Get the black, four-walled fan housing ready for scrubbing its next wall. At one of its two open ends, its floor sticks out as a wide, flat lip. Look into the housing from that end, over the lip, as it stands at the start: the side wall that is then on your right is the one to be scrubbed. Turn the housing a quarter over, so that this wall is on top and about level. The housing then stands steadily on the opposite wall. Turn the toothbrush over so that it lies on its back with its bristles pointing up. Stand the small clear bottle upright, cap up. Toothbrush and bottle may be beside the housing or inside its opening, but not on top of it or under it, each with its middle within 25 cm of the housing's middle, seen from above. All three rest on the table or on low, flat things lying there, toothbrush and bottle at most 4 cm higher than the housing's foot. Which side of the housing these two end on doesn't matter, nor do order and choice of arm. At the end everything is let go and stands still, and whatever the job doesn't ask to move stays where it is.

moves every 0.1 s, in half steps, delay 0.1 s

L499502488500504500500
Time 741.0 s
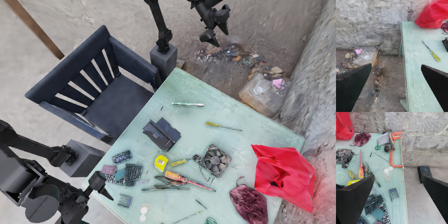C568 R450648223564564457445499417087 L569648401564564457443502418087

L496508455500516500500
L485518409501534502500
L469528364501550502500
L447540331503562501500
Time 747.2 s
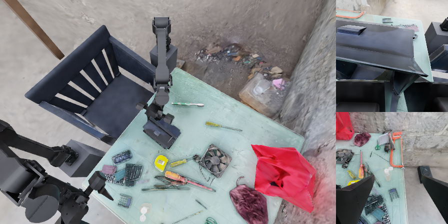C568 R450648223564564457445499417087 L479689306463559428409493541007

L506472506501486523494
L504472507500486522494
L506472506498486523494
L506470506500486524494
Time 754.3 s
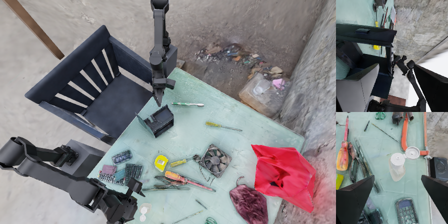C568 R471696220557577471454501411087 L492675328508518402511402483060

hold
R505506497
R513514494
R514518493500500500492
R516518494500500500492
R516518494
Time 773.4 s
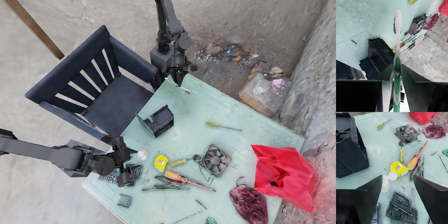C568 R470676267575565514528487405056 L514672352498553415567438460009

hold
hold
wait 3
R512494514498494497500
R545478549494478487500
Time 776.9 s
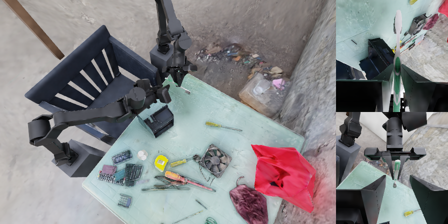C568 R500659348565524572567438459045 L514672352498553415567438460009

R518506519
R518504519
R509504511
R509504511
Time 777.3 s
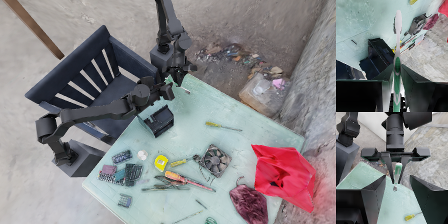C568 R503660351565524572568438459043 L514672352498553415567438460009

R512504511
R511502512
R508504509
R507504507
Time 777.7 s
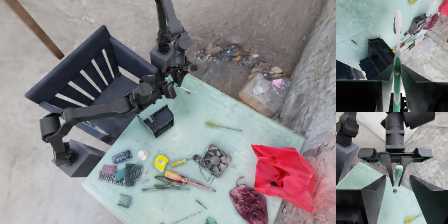C568 R505660353565524572568438460043 L514672352498553415567438460009

R504504502500502500460
R501500502500502500460
R502502499500500500472
R502498499500500500491
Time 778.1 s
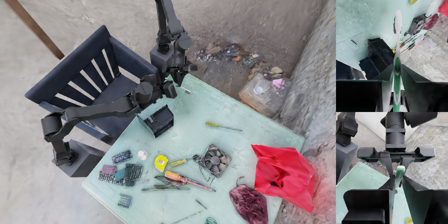C568 R505661353566525571567438459009 L515672352498553415567438460009

R502498499500500500492
R500500500500500500492
hold
L500500500501502502540
L500500500502502499540
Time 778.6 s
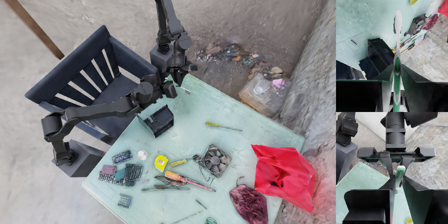C568 R505661353566525571567438459009 L515672352498553415568438460012

L500500500500500500535
L500500500500500500514
R498498497 L501496504
R496496493 L500492507
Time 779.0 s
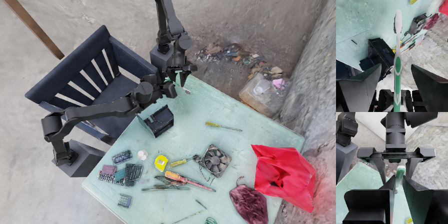C568 R505661353566525571567438459009 L514671352498553416567438459050

R493496493 L501490509
R494494494 L500490507
R495496496 L500492507
R495496496 L500494507
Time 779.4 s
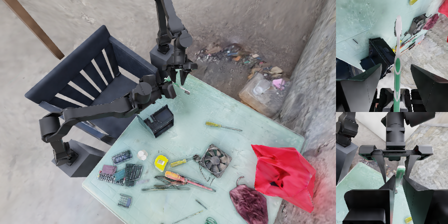C568 R504660352566524571567438459009 L515670353498553416568439459050

R494498494 L500492507
R494496494 L500494507
R495496496 L500492507
R498498497 L499494506
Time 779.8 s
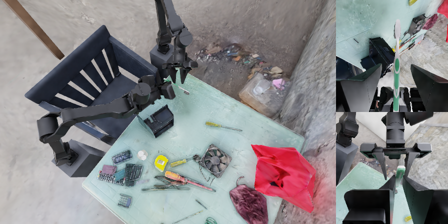C568 R503659351566524571567439459009 L515669355498553415568439459050

R498500497 L499494506
R497498495 L502492506
R494496494 L500490507
R494494494 L500492507
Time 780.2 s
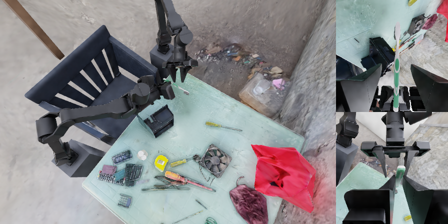C568 R503658350566524571567439459009 L515668356498553415568439459050

R495496496 L499492506
R498500497 L501496504
hold
hold
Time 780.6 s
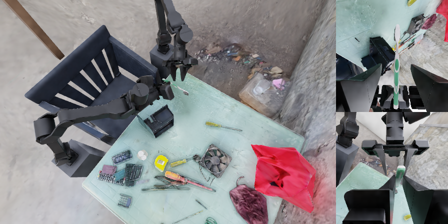C568 R502658350566524571567439459009 L515666357498553415568438459050

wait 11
R498500501499500498492
R501506502493500497492
R504516502487502494492
R506522508480500492492
R507534510474500491492
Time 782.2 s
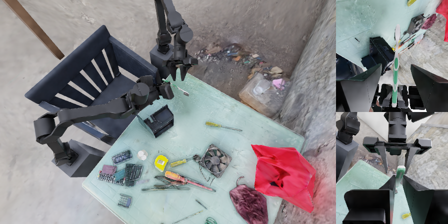C568 R502659350567527570566434463009 L515666357498553415567438459050

R508540509468500488492
R507546510462498487492
R506548513457496486492
R505554511453494484492
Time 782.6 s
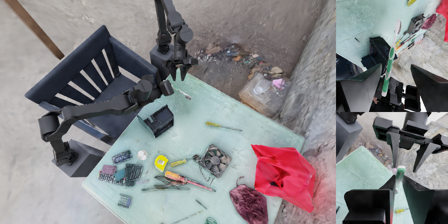C568 R504668352568538562559421484009 L515666357498553415567438459050

R502556511447492482492
R499560510443490483492
R497562509441488484492
R496562508439484485492
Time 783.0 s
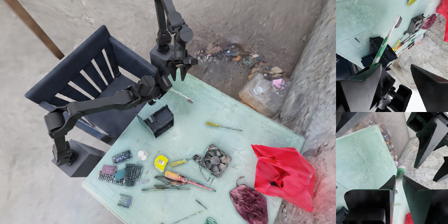C568 R503678354569550552551415515009 L515666357498553415567438459050

R492560506437482485492
R489560505435480486492
R488558503435476489492
R487554502436474490492
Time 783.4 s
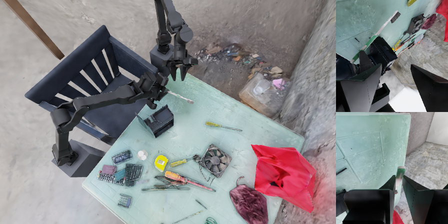C568 R501690355568563537537427557009 L515666357498553415567438459050

R486550500438474491492
R484544498440474492492
R483540497443474495492
R485534496447474497492
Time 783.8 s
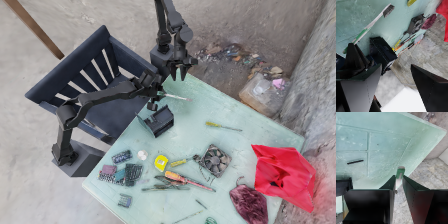C568 R498701355566573519517461590009 L515666357498553415567438459050

R484532498452476496492
R486526497457478497492
R488524496463482498492
R489518498471484500492
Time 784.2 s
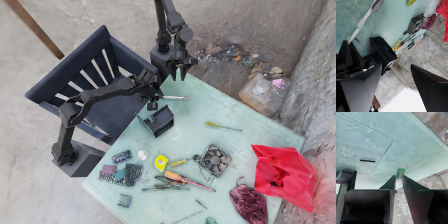C568 R495706355565576507501489599009 L515666357498553415567438459050

R495512496478488500492
R496508498488494501492
hold
hold
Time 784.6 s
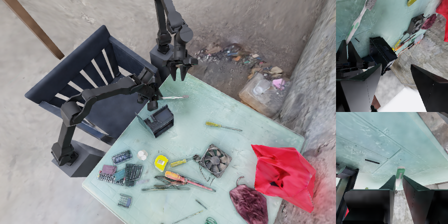C568 R494707354564577504496499600009 L515666357498553415567438459050

hold
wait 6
R501510502
R501522502
R501528502
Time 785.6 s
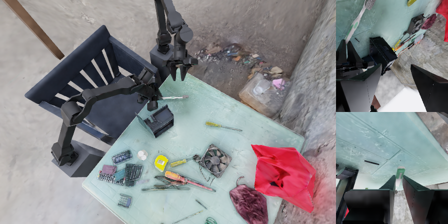C568 R494709354564577503496499600009 L515666357498553415567438459050

R501526502
R500520500
R500514500
R500510500
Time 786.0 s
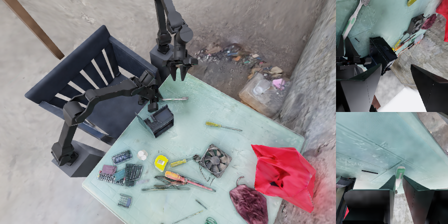C568 R494714354564577503496499600009 L515666357498553415567438459050

R501504502
R500502500500500500522
R500500500499500498522
R500500500500500500519
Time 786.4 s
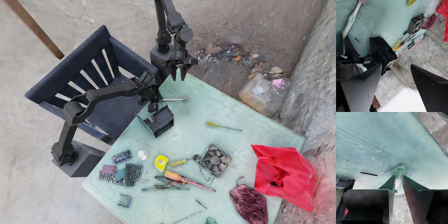C568 R494714355565576504496499600031 L515666357498553415567438459050

hold
R494492499
R486486500
R483482499
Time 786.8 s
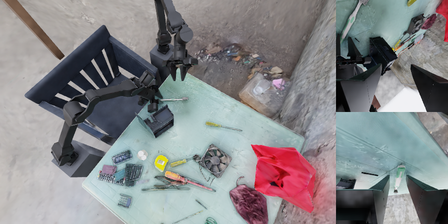C568 R493713354564577503496499600029 L515666357498553415567438459050

R483482499
R490480499500498500516
R497478499500500500516
R498478501499500498506
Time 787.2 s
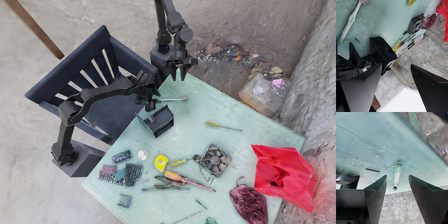C568 R491710354564577504496499600047 L515666357498553415567438459050

R498476501
R500478500
R499476503
R498486501
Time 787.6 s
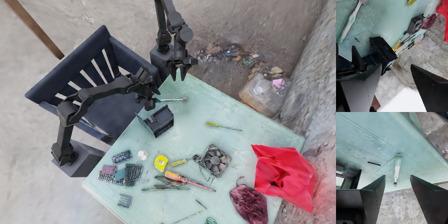C568 R491705354565576503496499600045 L515666357498553415567438459050

R500494500
hold
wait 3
R458464531500488500500
R359390588498466501500
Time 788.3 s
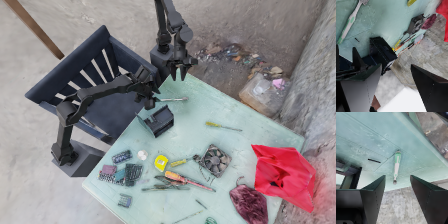C568 R489703355565576504494499600045 L515666357498553415567438459050

R272336612497448502500
R344388569498464501500
R403436524501478502500
R459476503498492501500
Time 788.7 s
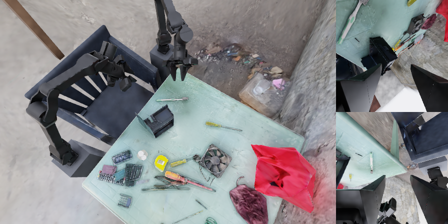C568 R458680370561577519470500595045 L515666357498553415567438459050

R474486505
hold
R502504499
hold
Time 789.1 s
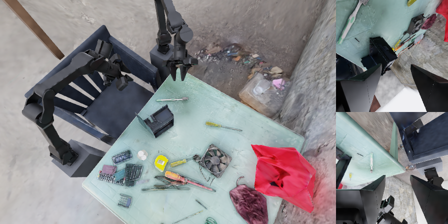C568 R454677371560577521467501594045 L515666357498553415567438459050

hold
hold
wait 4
L510500532503494505500
L519500593506486513500
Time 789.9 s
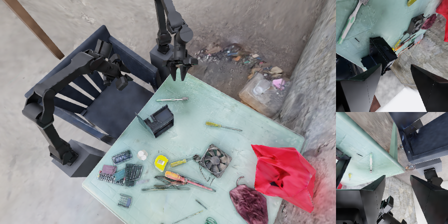C568 R454678372560577521467501594045 L515666359498554416568439460050

L519504608508484516500
L507506560504492509500
L499502513
hold
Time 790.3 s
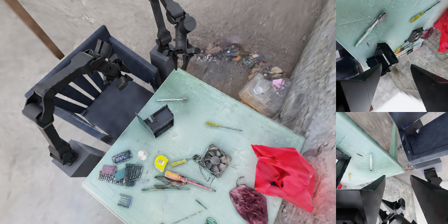C568 R454678372560577521467501594045 L518667372500556417575445463050

hold
hold
hold
hold
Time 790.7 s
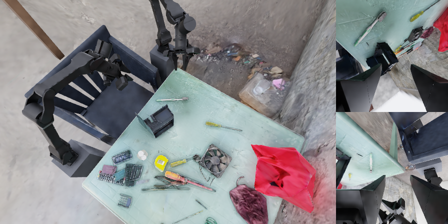C568 R454678372560577521467501594045 L517666372500556417575445463050

hold
hold
hold
hold
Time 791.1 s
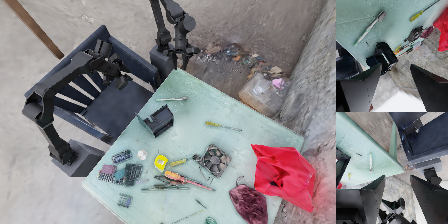C568 R454678372560577521467501594045 L517666372500556417575445463050

hold
hold
hold
hold
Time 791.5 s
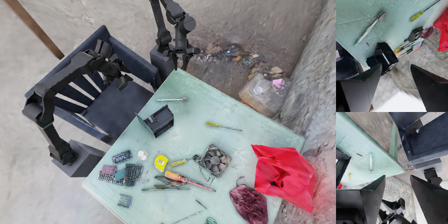C568 R454677372560577521467501594045 L517666372500556417575445463050

done
